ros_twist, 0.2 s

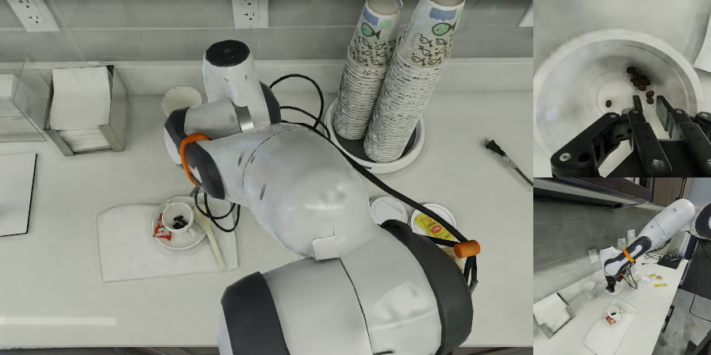R 658 293 29, -3 0 -100, -51 86 1, 24. Camera 204 157 893, 44 7 -89, 14 -99 -1

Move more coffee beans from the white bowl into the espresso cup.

twist: {linear: {x: -0.001, y: 0.003, z: -0.027}, angular: {x: -0.01, y: -0.02, z: 0.00}}
gripper: {position: 0.024}
